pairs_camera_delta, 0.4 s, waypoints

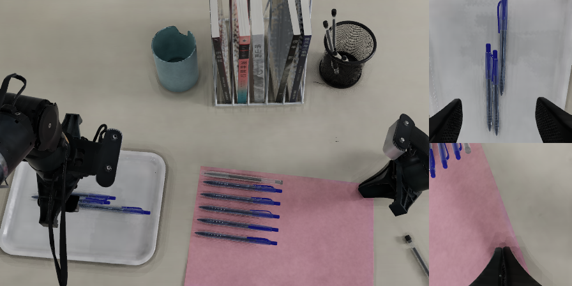R 258 76 876, -68 34 65, 42 -55 72, 0. L -213 65 802, 3 41 91, -11 91 -41, 62. Camera 853, -2 -40 -92

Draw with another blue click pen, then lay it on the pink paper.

R: position x=+2 y=+3 z=+3 rotation rx=-0.1 ry=+1.1 rz=-0.6 | L: position x=-23 y=-7 z=-8 rotation rx=+0.6 ry=-0.4 rz=+0.3 grip=+1
